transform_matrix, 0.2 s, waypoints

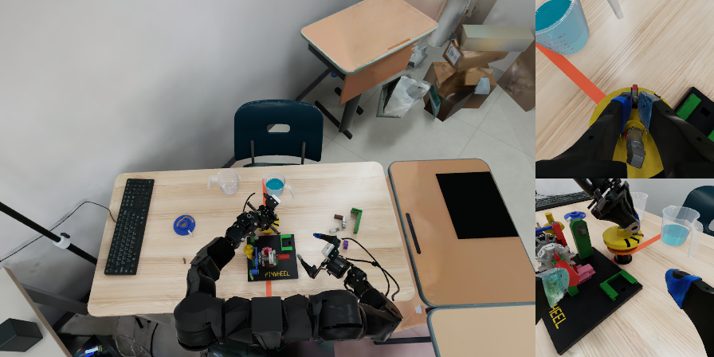R 274 -142 130, 65 75 -14, 76 -66 0, 91. L 413 -31 89, 45 -48 -75, -75 -66 -2, 6. Camera -87 -10 1242, 50 0 -87, -3 -100 -2
right matrix: 0.092 0.755 0.649 0.274 0.111 -0.655 0.747 -0.142 0.990 0.003 -0.144 0.130; gripper: 0.091
left matrix: 0.490 -0.747 0.450 0.413 -0.572 -0.665 -0.480 -0.031 0.658 -0.022 -0.753 0.089; gripper: 0.006

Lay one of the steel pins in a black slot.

right matrix: 0.092 0.755 0.650 0.275 0.111 -0.656 0.747 -0.142 0.990 0.004 -0.144 0.130; gripper: 0.092
left matrix: 0.494 -0.748 0.443 0.411 -0.578 -0.663 -0.475 -0.030 0.649 -0.021 -0.760 0.087; gripper: 0.000
